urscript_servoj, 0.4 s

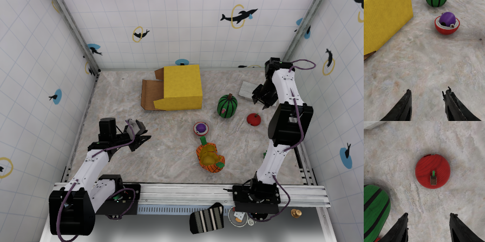R joints -5 116 106 -79 -1 35, 389 -352 142, 3 1 -100, -68 -74 -2, 41. L joints -1 54 23 -17 48 37, 233 181 131, 46 -73 -50, -84 -54 1, 32. Camera -165 -14 946, 50 4 -87, 2 -100 -3
servoj([-0.0947, 2.0198, 1.8562, -1.3828, -0.0101, 0.6191]) # right
rq_move(141) # right
servoj([-0.0139, 0.9450, 0.4062, -0.2891, 0.8313, 0.6532]) # left
rq_move(166) # left

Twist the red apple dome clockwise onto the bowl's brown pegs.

servoj([-0.1097, 2.0716, 1.8140, -1.3253, -0.0048, 0.6254]) # right
rq_move(142) # right
rq_move(167) # left
